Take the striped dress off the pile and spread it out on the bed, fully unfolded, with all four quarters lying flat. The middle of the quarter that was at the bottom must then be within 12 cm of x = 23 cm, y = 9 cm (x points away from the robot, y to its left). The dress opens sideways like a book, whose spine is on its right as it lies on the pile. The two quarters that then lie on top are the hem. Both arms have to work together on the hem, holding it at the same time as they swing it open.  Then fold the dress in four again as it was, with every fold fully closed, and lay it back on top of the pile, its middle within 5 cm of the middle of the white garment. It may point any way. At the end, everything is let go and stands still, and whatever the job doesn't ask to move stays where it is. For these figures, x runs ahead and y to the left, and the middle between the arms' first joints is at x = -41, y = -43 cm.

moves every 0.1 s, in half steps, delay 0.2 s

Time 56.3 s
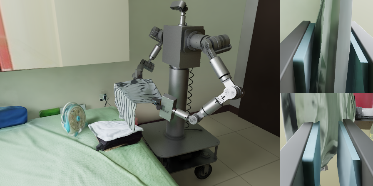C520 R507619625524493403500600493010e511610753 L523629559423484562507402482014e624597506

L500500500498500501487e505506506
hold
hold
hold
hold
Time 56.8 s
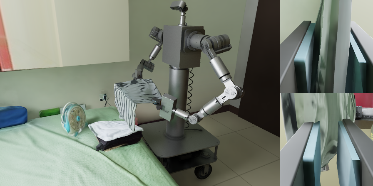C520 R507619625524493403501600493009e511610753 L524629559423484562507402483014e625597506

hold
hold
hold
hold
hold
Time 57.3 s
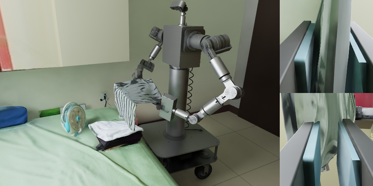C520 R507619625524493403501600493009e510610754 L523629559423484562507402483014e625597506

hold
R500504497512500503514
R500506497526500505506
R501506502522500509500
R501504502513498508500
R500506500512498506500
R500506500512500506500
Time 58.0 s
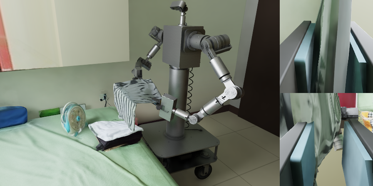C520 R506620624523507403500600508016e504605756 L523629558423484561508402484013e625597506

R502504499508500504500
R502504499
R502504499
R503504500
R503506500
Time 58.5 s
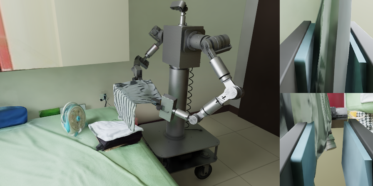C520 R506621624523515404498599515016e499601756 L523629558423484561508401485013e625597506

R502506499
R502502496
R502502496
R502502496
R504502495
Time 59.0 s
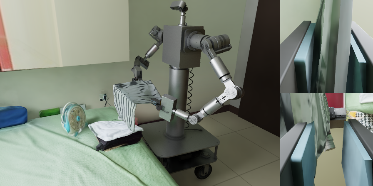C520 R506622624522515404498599515016e499602756 L523630558422485561508401486013e625597506

R504502495
R503500498
L501498504
L501498504
hold
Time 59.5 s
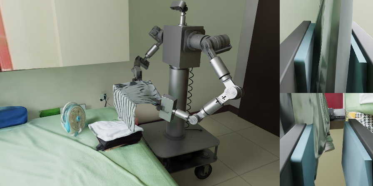C520 R505623623522516404498599515016e500602755 L523630557422485561508401486014e625597506

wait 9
R503502498
R504502495499502506500
R504502495499504506500
R506502495498504504500
R506502495 L501498504
R505502496500504503500
R504500495
R504500495498504501500
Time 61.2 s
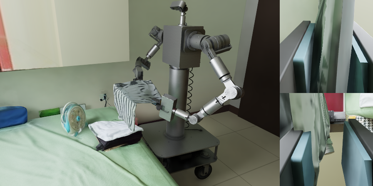C520 R507623622519515403496599515016e502605755 L523629558423484561508401485014e625597506

R504502495500506503500
R503500498
hold
hold
hold
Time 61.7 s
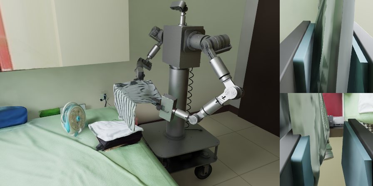C520 R507624621515515402495599515016e505607755 L523629558423484562508401485014e625597506

hold
R502500496500502500500
R502502496500506500500
R502502496498506501500
R502500496498504501500
R504500495501506502500
R504500495501506502500
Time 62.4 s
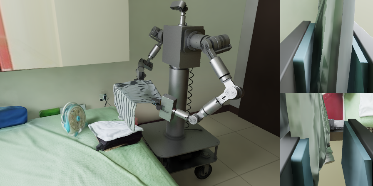C520 R507624620511515402496599515016e508608754 L523629558423484561508402484014e625597506

R504500495498504501500
R501502494498504501500
R500498497500502500485
R503494498501500502485
R502496499500500500488
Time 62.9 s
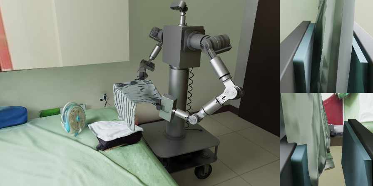C520 R507623619506515401496599515014e511610754 L523629558423484561507402484014e625597506

R500498500500500500488
R500500500500500500489
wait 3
L500500500500500500537
L500500500500500500537
L500500500502500499525
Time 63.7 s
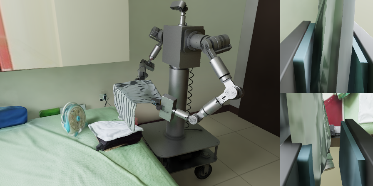C520 R508623619506515401496599515012e511610754 L523629559423484562507402484019e625597506

L500500500502500499506
hold
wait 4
L510502493
L519504486
L521506482
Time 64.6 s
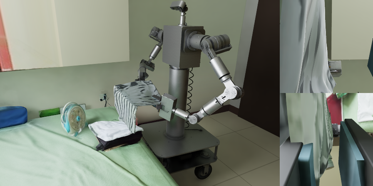C520 R508624619506516401497599516012e511610754 L523628559423483562508402483050e625597506

L521506482
L514504489
L514504489
L520504483
L521506482
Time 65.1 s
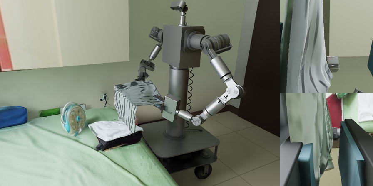C520 R508624619506516401497599516012e511610754 L528629556423482562508402482050e627595505

L521506484
L514504489
R502490496498502494490 L513504488
R501480492496502485490 L520506483
R502478489497502482490 L522506483
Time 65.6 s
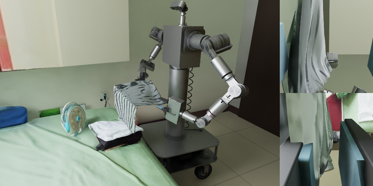C520 R508624619506516401497599515012e511610753 L533630552423482562508402482050e629594504

R502478489496504485490 L521506484
R502484493497502490490 L513504488
R501484492498502487490 L503498498496496508494
R502478489497504482490 L498492504492492516494
R503472488496502481490 L496490505492492516500
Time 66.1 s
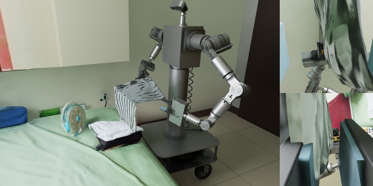C520 R508619616505512401511599513012e512611751 L538631548423482561510402483049e630593504

R503478490495502484490 L496492505494492512500
R500478490496504485490 L496492505494492512500
R502474489496504481490 L496490505494492515500
R503474488496502481490 L496490505492492516500
R502480489495502484490 L496492505492494513500
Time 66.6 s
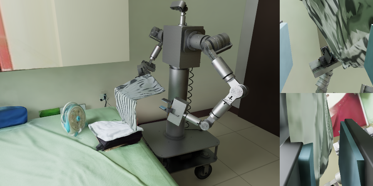C520 R508612613504508400528596508012e513612749 L537629548421476557524403492045e632596507

R503478490495502484490 L496490505494494512500
R502476489496502481490 L496488505494492515500
R503474488496502481490 L498490507492492516500
R502478489498502484490 L496492505492492513500
R502478489498502484490 L496492505494492512500
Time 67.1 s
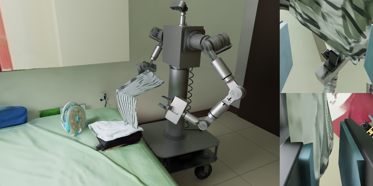C520 R509606610502503400544590504012e515613745 L536625550422468554538408500045e633600512

R502474489496502481490 L496490505494492515500
R503472488496502481490 L496490505492490516500
R502480489496502485490 L496492505494492512500
R502478489495502484490 L496492505494492512500
R502476489497502480490 L496490505492490516500
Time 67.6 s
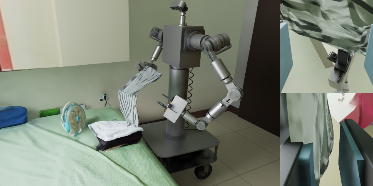C520 R509600607500500400558581500012e517614741 L535623552422461550550414510045e633604516

R503474488497500480490 L495490506492490516500
R503478490495500484490 L495492506494492512500
R502478489495500484490 L496490505494490512500
R502476486497500480490 L496488505492488513500
R502474486497502480490 L498490507492488513500
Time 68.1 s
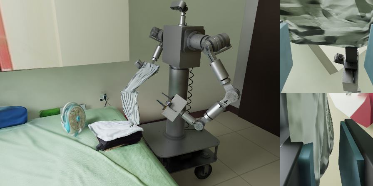C520 R509594604499497400571570497012e519614737 L534620553424454546559422521045e632607521

R502478489496502485490 L498492504496490511500
R502480489495500484490 L496490505496490511500
R500478487497500480490 L496490508492488513500
R502474486497500480490 L496490505492486513500
R502478489495500484490 L497492502494490509500
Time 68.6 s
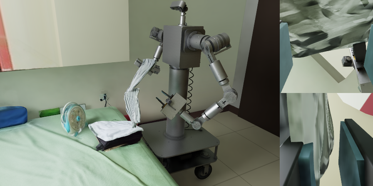C520 R510589601497494400582557494012e522615732 L533618555425448541565432532045e632610526

R502482489497502482490 L498490504494490509500
R501478484497502480490 L498488507492486513500
R502474483496500478490 L498488507492484513500
R502484489498500484490 L498492504496488508500
R502484489498502484490 L498492504496490508500
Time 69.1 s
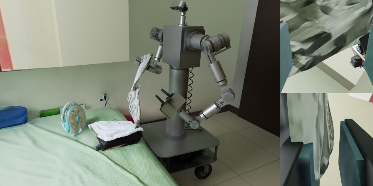C520 R510583597495492400591541492012e526615726 L532615556427442536568442545045e632613532

R499478486497502480490 L498490504494486512500
R501476484496500478490 L497488502492484513500
R502484489498500484490 L497492502494488509500
R502482489499502486490 L500494503498490507500
R501476484497502482490 L500492503496486508500
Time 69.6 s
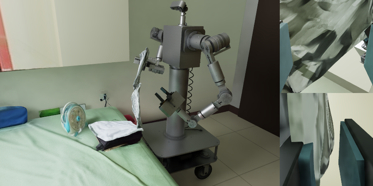C520 R510578593492491401596525490012e531615719 L532612557428437530567451557045e631616538

R502474483494500482490e503492478 L500490503494486509500
R501476484496502481490e497492480 L500490503494486509500
R500488490498502491490 L498494501496492505500
R503484490497500492490 L500496500498494504500
R500478487494500489490 L500494500498490507500
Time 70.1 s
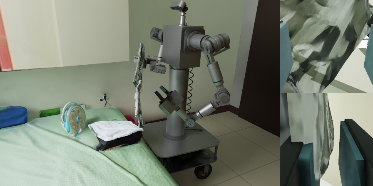C520 R510573590489490401599510488012e534613713 L532610558430432524563459566045e630618543

R500474487494500489490 L498494501498490507500
R502476486494502489490 L498494501496490505500
R502474486493502488490 L501492502496490505500
R502476486493500488490e482490489 L501494502496492505500
R502476486494500492490 L500494500498492504500
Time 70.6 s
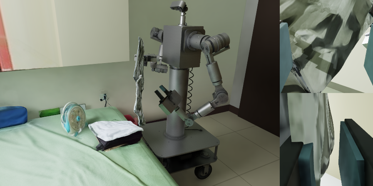C520 R510567586487487402599501486012e536611708 L532609558432430520559465573045e629619546

R500476487495502496490 L500494500498490504500
R502476489492502496490 L501494502496490505500
R503474488492502496490 L500496503498492504500
R503474488494502495490 L498496501498492504500
R503474488494500495490 L501494502498492504500
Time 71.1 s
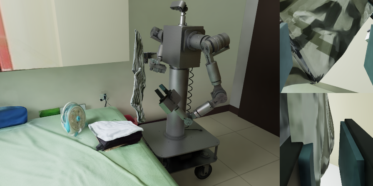C520 R510560583484481403599493485012e532609706 L532607558434427517554469579045e629620550

R502476489492500496490 L501494502498492504500
R501482492495500496490 L500496500498494504500
R501482492496502498490 L500498500498494504500
R502476489493502498490 L500496503497492502500
R503474488493500498490 L500494503497492502500
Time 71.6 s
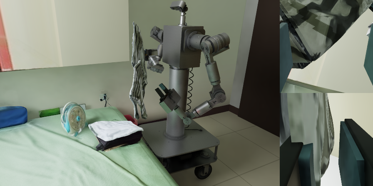C520 R510554580482476405598489484012e526605703 L532606559435425513549473583045e628620553

R502474489493502498490 L501496502498492504500
R502474489492502496490 L500496503498490504500
R504474489492500496490 L500496503498490504500
R503474490493500498490 L501496502498492504500
R501482492e467472490 L500498500498494501500
